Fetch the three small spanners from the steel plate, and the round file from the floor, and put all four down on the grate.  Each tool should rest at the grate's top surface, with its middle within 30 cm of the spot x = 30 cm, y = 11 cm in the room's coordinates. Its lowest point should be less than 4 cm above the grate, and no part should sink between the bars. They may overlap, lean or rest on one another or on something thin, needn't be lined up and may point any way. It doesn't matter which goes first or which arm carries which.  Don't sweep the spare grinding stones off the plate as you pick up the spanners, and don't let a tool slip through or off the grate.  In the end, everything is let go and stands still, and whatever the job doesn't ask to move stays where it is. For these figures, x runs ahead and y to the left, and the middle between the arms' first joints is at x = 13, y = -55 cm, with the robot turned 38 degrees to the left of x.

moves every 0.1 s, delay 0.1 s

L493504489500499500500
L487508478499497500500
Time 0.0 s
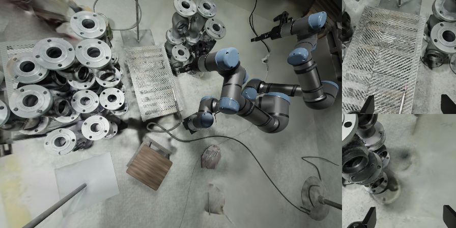C574 R697642425477588542588501547088 L557645350481589541588498547088

L477513461499495499500
L470518448499493499500
L464523433498491499500
L460527422498489499500
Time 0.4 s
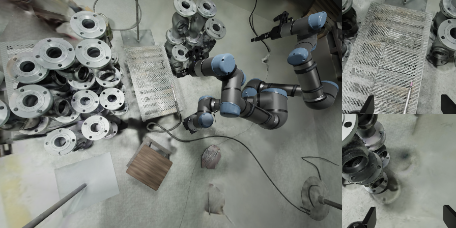C574 R697642425477588542588501547088 L552648342479590539587498550088

L458530411497487498500
L458532404497485498500
L461533399497484497500
L464533395497482497500
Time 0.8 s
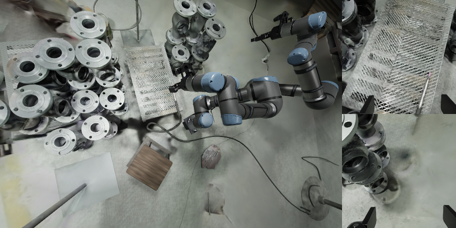C574 R697642425477588542588501547088 L541655322477591535581498559088

L470534393497481497500
L475534391497480496500
L482535389496479496500
L488535388496478496500
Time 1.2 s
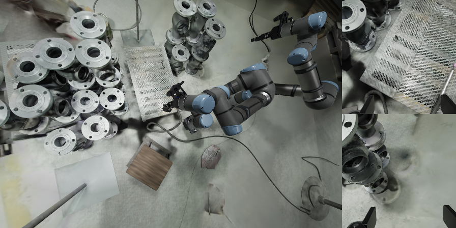C574 R697642425477588542588501547088 L532663297474592529571498571088

L496535387496477496500
L503535387497477495500
L512536387497476495500
L519536388497476494500
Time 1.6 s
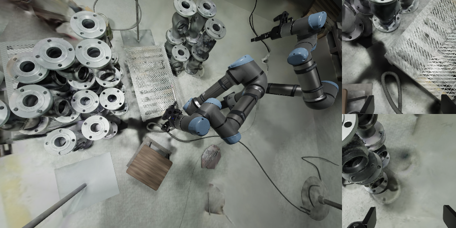C574 R697642425477588542588501547088 L530671270472594520556499583088

L529536391497475494500
L536536393497475494500
L546535397498475494500
L553535401498474494500
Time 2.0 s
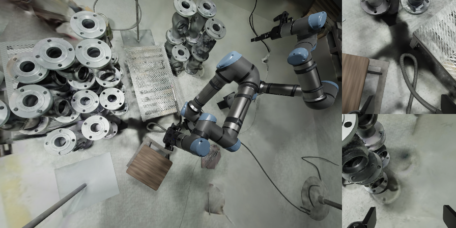C574 R697642425477588542588501547088 L535679243474596512538499593088

L562535406498474494500
L569535411499474494500
L577535418499474493500
L583535424499474493500
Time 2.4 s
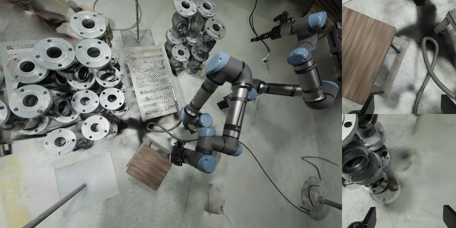C574 R697642425477588542588501547088 L548688219477597505517499599088

L589535431500474493500
L594535437500474493500
L599535445500474494500
L602535452501475494500
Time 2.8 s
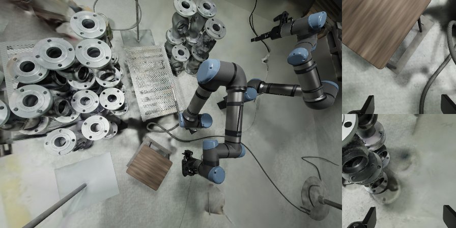C574 R697642425477588542588501547088 L568696201482598500495499600088

L606535461501475494500
L608535467501476494500
L610535475502476494500
L611535481502477494500
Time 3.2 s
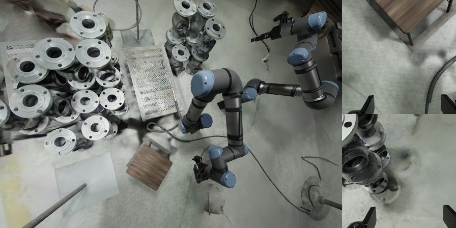C574 R697642425477588542588501547088 L593705190487599497474499597088

L612534487502477495500
L613534491502478495500
L613534495502479495500
L614534497503480495500
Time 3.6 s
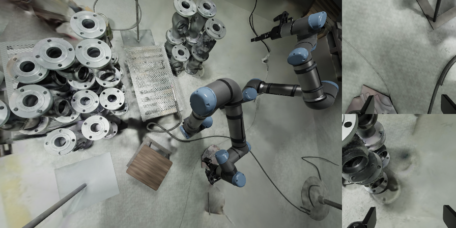C574 R697642425477588542588501547088 L620713185492600497456500590088

L613535500503481496500
L613535501503482496500
L609536501502483497500
L605538502502485497500
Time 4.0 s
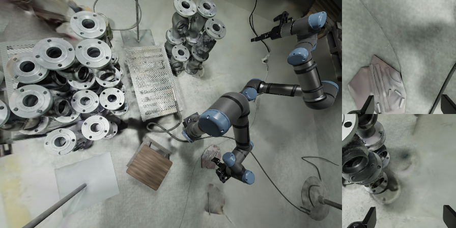C574 R697642425477588542588501547088 L647721184496600498442499581088

L592541503502487497500
L581543503502489498500
L561543502501491498500
L545543502501493498500
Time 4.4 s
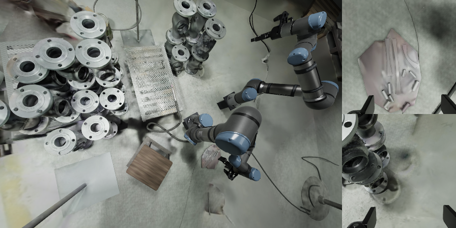C574 R697642425477588542588501547088 L670731184499600499433500574088

L528532501501495499500
L517522501500497499500
L509513501
L504507500
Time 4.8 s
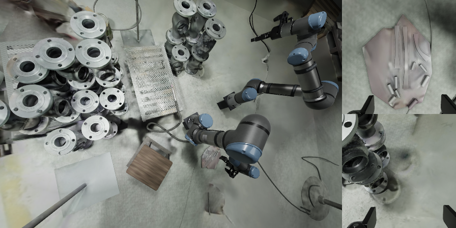C574 R697642425477588542588501547088 L678739184500600500430500571088

L502504500
hold
hold
hold
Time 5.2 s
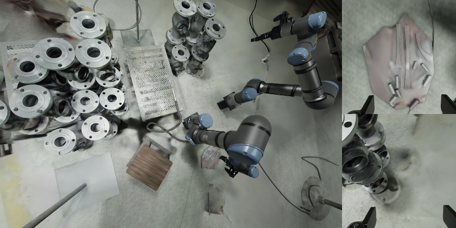C574 R697642425477588542588501547088 L679740184500600500429500571088

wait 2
L501511503500500500485
L502522506500500500485
L503538510500500500464
L504551512500500500464
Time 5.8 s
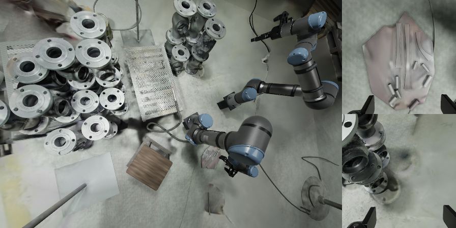C574 R697642425477588542588501547088 L679743184500600500429500571080

L505563514500500500460
L505572515500500500460
L505574514500500500469
L504573513500500500475
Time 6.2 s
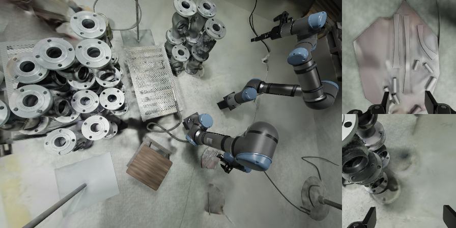C574 R697642425477588542588501547088 L681757187500600500429500570043

L503565510500500500490
L502557508500500500494
L501545506
L501536504
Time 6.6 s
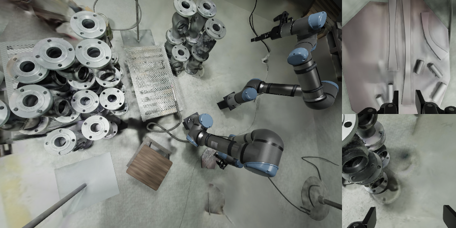C574 R697642425477588542588501547088 L682773190500600500429500570026

L500524503
L500515502
L500508501
L500503500
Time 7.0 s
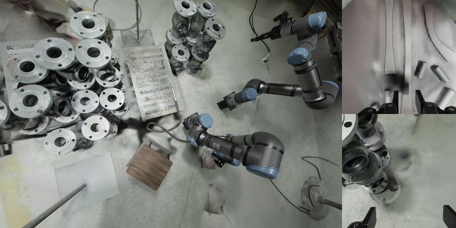C574 R697642425477588542588501547088 L682780191500600500429500570026

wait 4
L500501500
L500502499
L500503499
L500503499
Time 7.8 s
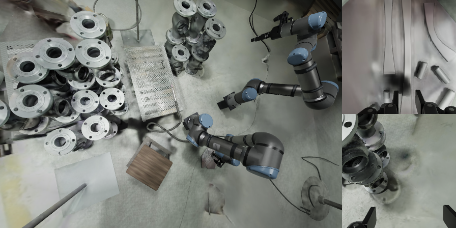C574 R697642425477588542588501547088 L682781191500600500429500570026

L500504499
L500504499
L500504499
L500504499
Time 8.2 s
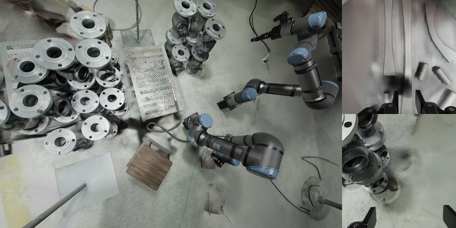C574 R697642425477588542588501547088 L682782191500600500429500570026

L500504500
L500504500
L500504500
L501504500
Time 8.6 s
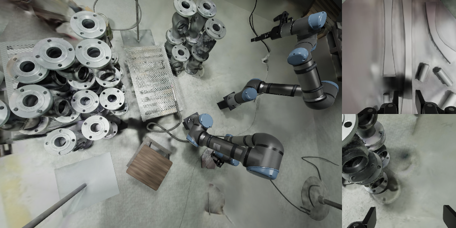C574 R697642425477588542588501547088 L682783191500600500429500570026

L501504500
L501504500
L500504500
L500504500
